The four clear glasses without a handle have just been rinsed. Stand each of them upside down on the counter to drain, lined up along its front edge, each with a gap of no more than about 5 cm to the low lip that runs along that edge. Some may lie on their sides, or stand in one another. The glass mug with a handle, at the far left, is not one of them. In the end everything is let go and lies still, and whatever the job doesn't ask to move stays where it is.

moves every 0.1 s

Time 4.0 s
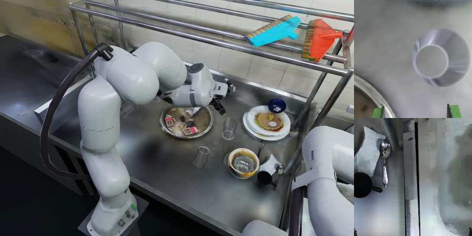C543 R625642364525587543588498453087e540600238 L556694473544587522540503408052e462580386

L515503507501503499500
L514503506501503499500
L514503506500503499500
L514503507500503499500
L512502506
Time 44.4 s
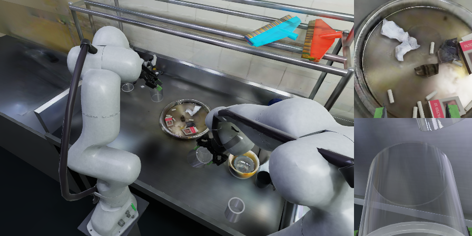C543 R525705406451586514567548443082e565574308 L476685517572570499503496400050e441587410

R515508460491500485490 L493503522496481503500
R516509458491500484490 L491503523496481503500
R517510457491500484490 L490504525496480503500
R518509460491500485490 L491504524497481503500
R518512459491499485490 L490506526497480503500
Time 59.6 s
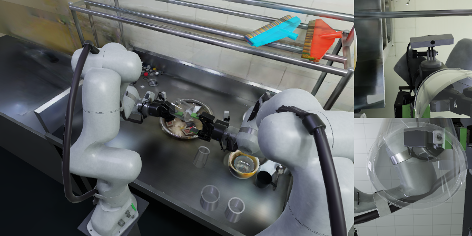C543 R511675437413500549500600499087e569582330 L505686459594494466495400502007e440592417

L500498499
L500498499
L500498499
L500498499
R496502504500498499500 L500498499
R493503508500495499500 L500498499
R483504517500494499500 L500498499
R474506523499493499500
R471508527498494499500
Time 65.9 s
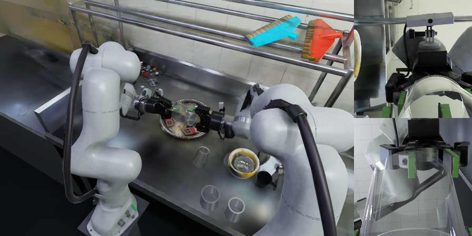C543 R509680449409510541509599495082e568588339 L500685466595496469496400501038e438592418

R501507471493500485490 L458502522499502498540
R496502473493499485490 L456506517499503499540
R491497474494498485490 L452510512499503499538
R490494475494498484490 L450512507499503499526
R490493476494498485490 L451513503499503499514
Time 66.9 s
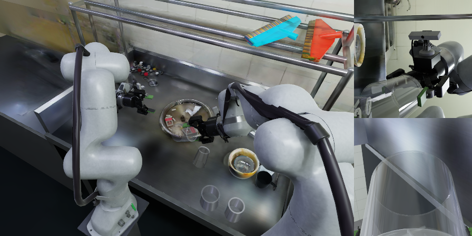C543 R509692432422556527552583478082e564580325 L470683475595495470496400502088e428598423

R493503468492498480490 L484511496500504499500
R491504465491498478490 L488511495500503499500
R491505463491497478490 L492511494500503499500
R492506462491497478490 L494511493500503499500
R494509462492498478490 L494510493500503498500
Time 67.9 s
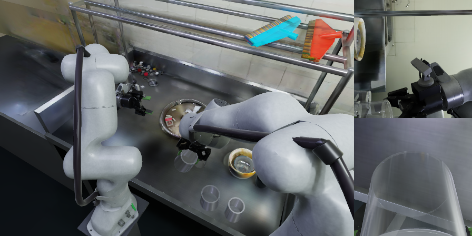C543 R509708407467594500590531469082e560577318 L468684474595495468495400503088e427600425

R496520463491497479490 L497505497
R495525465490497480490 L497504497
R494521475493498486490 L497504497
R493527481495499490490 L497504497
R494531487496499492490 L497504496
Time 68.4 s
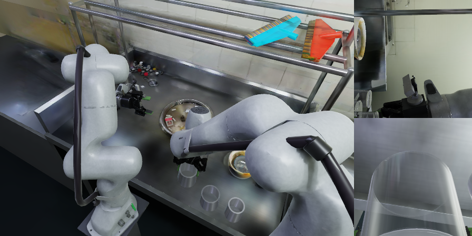C543 R510719394492599488595504470082e556579320 L467685474594494467495400503088e427601425

R494529491497499494490 L498503497
R492529495498499496490 L499502498
R490526499
R490522502
R489518503
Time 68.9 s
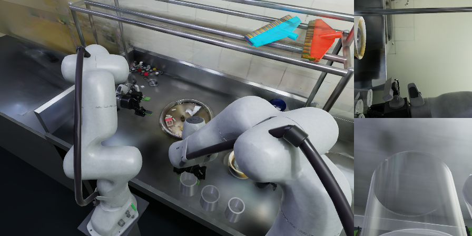C543 R511731390497599484596498471082e553583327 L467685474594494467494400502088e426601426

R489513504
R489507504
R489505505
R489504505
R490505505
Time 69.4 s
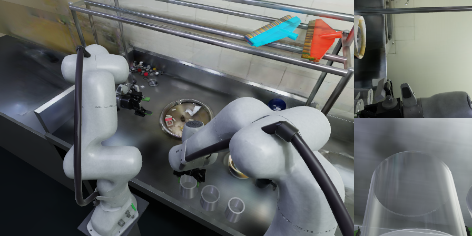C543 R511735390497599484596498471082e552584330 L467686474594494467494400502088e426601426

R490506504
R490507504
R490505504
R490502504
R490501504
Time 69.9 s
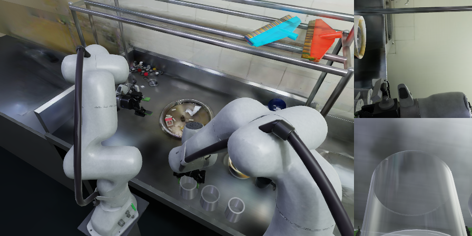C543 R511737390497599484596498471082e551585331 L467686474594494467494400502088e426601426

R490501504
R490501504
R491501504
R494501503
R498500503
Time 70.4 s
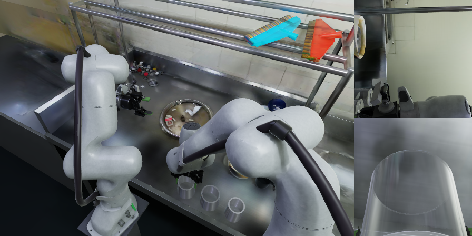C543 R509737390497599485596499472082e550586332 L467686474594494467494400502088e426601426

R500500503
R501500502
R501500502
R502500502
R502500502
R502500502
R502500502
R502500502
R502500502
R501500502
hold
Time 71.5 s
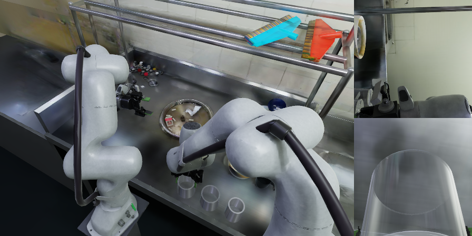C543 R509737391497599486596499471082e550586332 L467686474594494467494400502088e426601426

hold
hold
hold
R500500499500500499514
R500500499500500499505
R500500499500500500505
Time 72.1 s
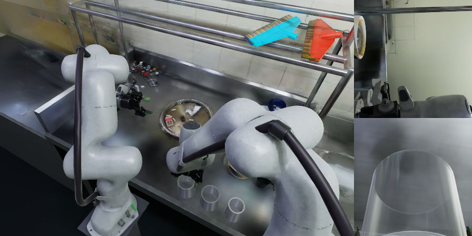C543 R509737391497599486596499471085e550586331 L467686474594494467494400502088e426601426

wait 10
R500493498
R500485497
R500467496
R500449496
R508439511497501501500
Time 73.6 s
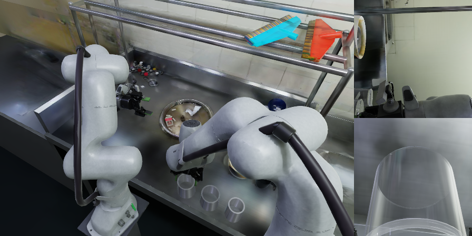C543 R508732391497599485596499471087e551584330 L467686474594494467494400502088e426601426

R516436527495502501500
R523450539493503502500
R527467545493503503500
R525482546492501504500
R516493533493500503500
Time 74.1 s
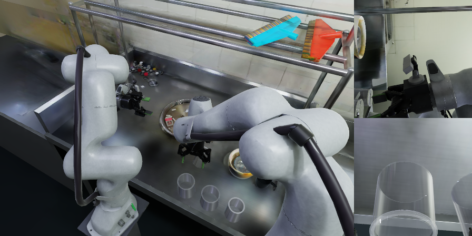C543 R517716405495598480594498467087e556582327 L467686474594494467494400502088e426601426

R511497534493500504500
R510498536493500504500
R512495541492501505500
R510494535493500504500
R512496538493500505500
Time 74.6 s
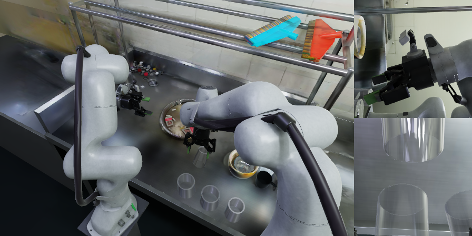C543 R523715417493596474594497465087e557587337 L467686474594494467494400502088e426601426

R512498539493500505500
R513499542493501505500
R510500536494500505500
R509503533494500505500
R507504529495500504500
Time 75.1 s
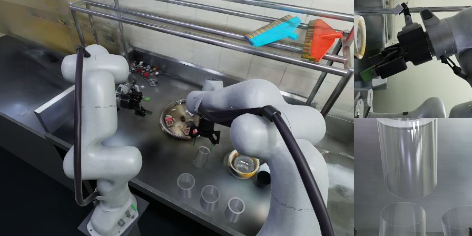C543 R529716429491595469593497464087e558595347 L467686474594494467494400502088e426601426

R506504526495500504500
R505503523496499504500
R503501520496499504500
R501499515497499504500
R501499513497499504500
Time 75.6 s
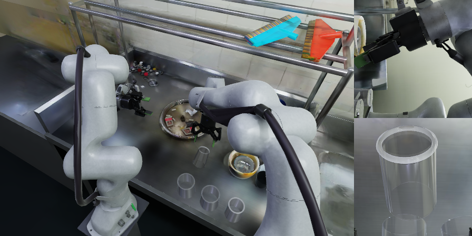C543 R532718435490594467593497463087e558601353 L467686474594494467494400502088e426601426

R500498511498499504500
R501498510498499504500
R501499510497499504500
R502499510497499504500
R501499508497499504500
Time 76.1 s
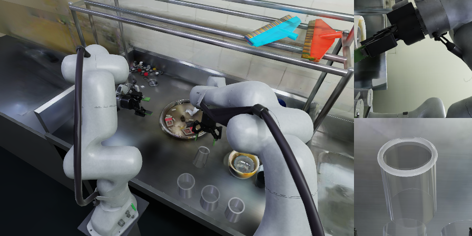C543 R533719439489593465593497463087e559604356 L467686474594494467494400502088e426601426

R499498507498499504500
R498497504498499504500
R497495502499499504500
R497494501499499503500
R498494501499499503500
R498494501499499503500
R498494501499499503500
R498494501499499503500
R498494501499499503500
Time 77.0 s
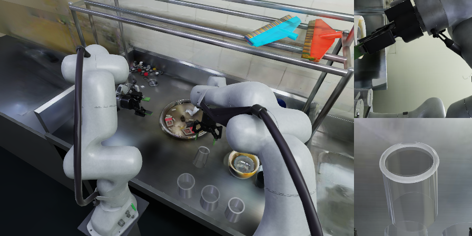C543 R533720440488593465593498463087e559606357 L467686474594494467494400502088e426601426

R498495501499499503500
R499496500
hold
hold
hold
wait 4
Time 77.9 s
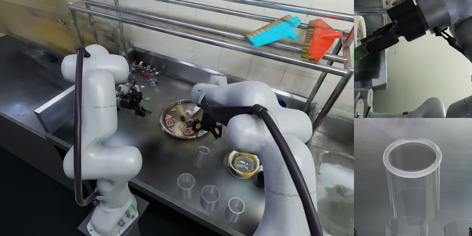C543 R533719440487592464593499463087e559606357 L467686474594494467494400502088e426601426

R500508500
R500516500
R499530499
R498541499
R497547497
R496548494
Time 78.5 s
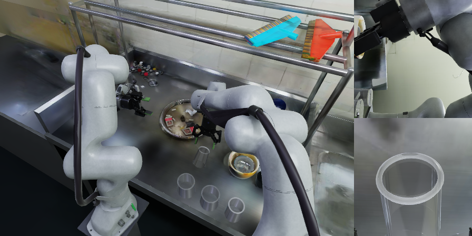C543 R533729439487592463593499463087e559610360 L467686474594494467494400502088e426601426

R494546491
R493542488
R492535488
R493529489
R494518492
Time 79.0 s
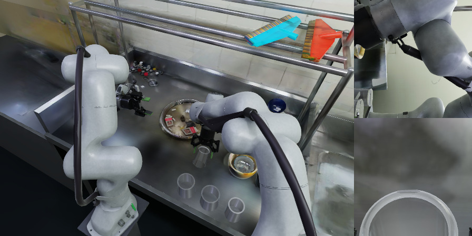C543 R532744436486592462593499463087e558615363 L467686474594494467494400502088e426601426

R495509495
R496503497502499500460
R496500498502499500460
R497500497501499500460
R498500496501499499460
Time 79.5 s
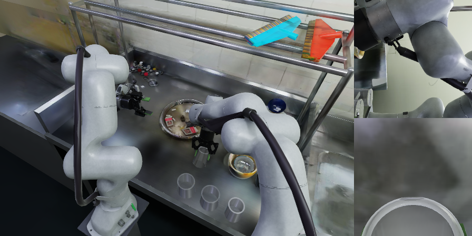C543 R531745436486592463593499464064e558616363 L467686474594494467494400502088e426601426

R498500497501499499460
R498500497501499499460
R498500497501499499460
R498500497
R499500497
R499500497
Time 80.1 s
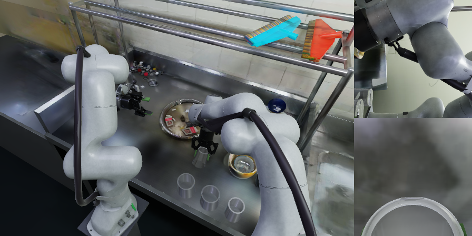C543 R531745435486592463593499464064e558616363 L467686474594494467494400502088e426601426

R500500497
R501500497
R502500497
R504492500
R505485503
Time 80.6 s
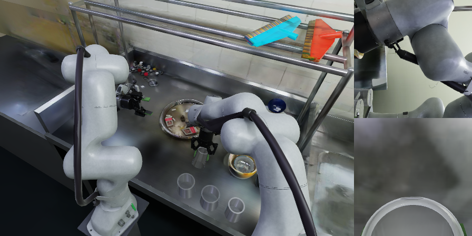C543 R530745435486592463593500464064e557615362 L467686474594494467494400502088e426601426

R507467508501499499490
R510450512502497500490
R508441511505490500490
R506439508507483500490
R502453501509479500490
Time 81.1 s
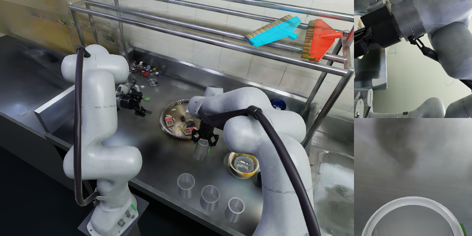C543 R531731440488594469596504474064e558609359 L467686474594494467494400502088e426601426

R497467494510476500490
R494479489511475500490
R493486489512475500490
R494486489512475500490
R495484491513475500490
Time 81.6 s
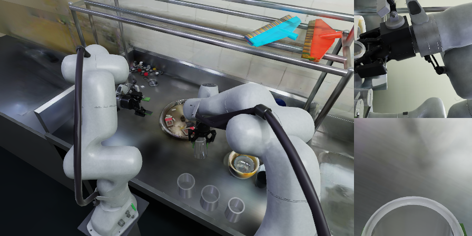C543 R527726438494598481600508505064e557600351 L467686474594494467494400502088e426601426

R496482492513475500490
R496481492513475500490
R496481492513475500490
R495481493513475500490
R495481493513475501490
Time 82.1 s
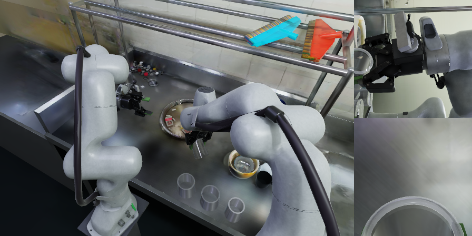C543 R523722436495600496593506537064e557593344 L467686474594494467494400502088e426601426

R495481493513476501490
R494481493513476502490
R494482493512475502490
R494482493511475503490
R494483493510475504490
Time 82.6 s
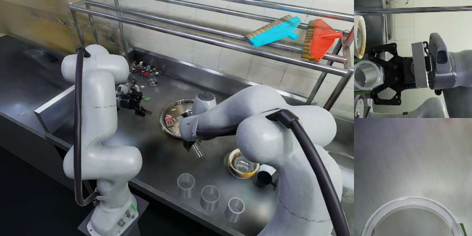C543 R518719433490599509576502565064e559588338 L467686474594494467494400502088e426601426

R492483493509475505490
R490484492508475507490
R487485491507476508490
R486485491506476509490
R485486490504476510490
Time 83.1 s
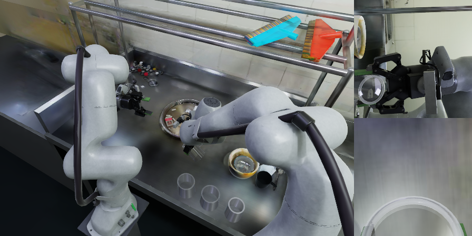C543 R513717428478597512550501587064e562585335 L467686474594494467494400502088e426601426

R484487490503476511490
R484488491502476512490
R483489491501477512490
R482491490498477513490
R480492490496476514490
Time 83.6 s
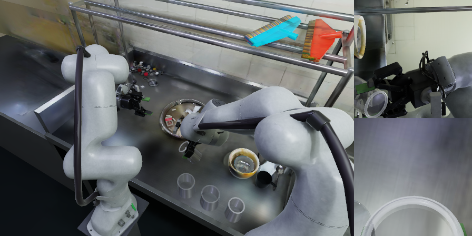C543 R507716422463593504519503598064e567585335 L467686474594494467494400502088e426601426

R477494492495476515490
R475495496495477516490
R473495499494477517490
R471494501493477518490
R471493502493477518490
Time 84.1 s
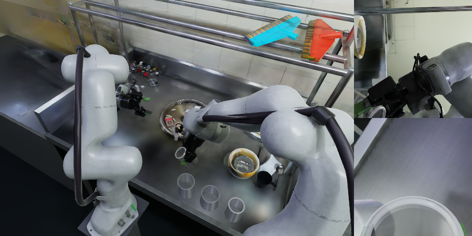C543 R502718414453587485487510599064e572588339 L467686474594494467494400502088e426601426

R471492502493477519490
R473492502493477518490
R474493501493477518490
R476493501494476517490
R478494501494476517490
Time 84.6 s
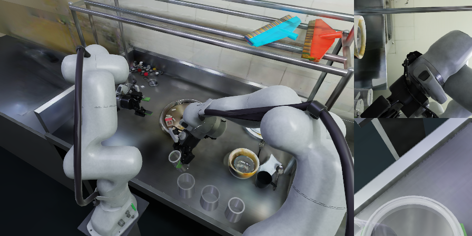C543 R494718409447577465459512590064e575595348 L467686474594494467494400502088e426601426

R478494501494476517490
R479494501494476517490
R478495501493476516490
R478495500493476516490
R477498499493476515490
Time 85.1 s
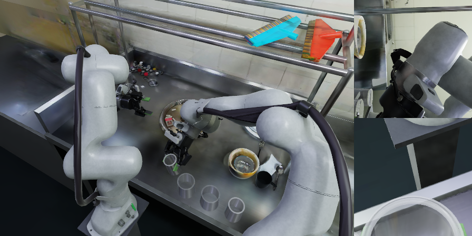C543 R487718402450564442429508570064e576608358 L467686474594494467494400502088e426601426

R476500499494476515490
R479514500494479513490
R482525501495483511490
R488525505496489509490
R494527507496493506490
